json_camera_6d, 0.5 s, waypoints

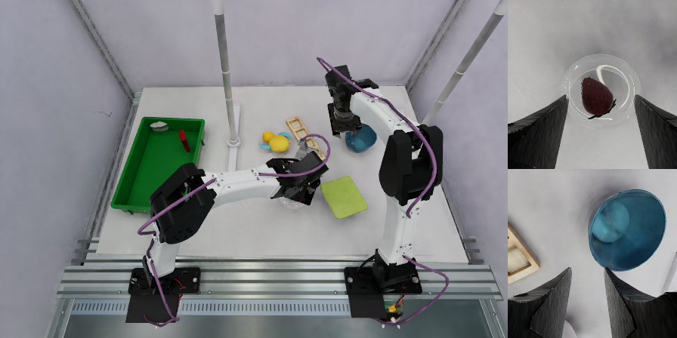R 302 -120 915, 29 12 95, 95 -17 -27, 34. L 127 70 874, 26 -2 97, 91 34 -24, 69. Camera 847, -4 -50 -87
{"right": {"position": [0.302, -0.120, 0.915], "rotation": [-0.128, -0.979, 0.160, 0.949, -0.168, -0.266], "gripper": 0.034}, "left": {"position": [0.127, 0.070, 0.874], "rotation": [0.322, -0.941, -0.102, 0.910, 0.338, -0.241], "gripper": 0.069}}

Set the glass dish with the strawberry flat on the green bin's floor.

{"right": {"position": [0.302, -0.120, 0.915], "rotation": [-0.128, -0.979, 0.160, 0.949, -0.168, -0.266], "gripper": 0.034}, "left": {"position": [0.053, 0.023, 0.807], "rotation": [0.342, -0.927, -0.151, 0.886, 0.372, -0.277], "gripper": 0.029}}
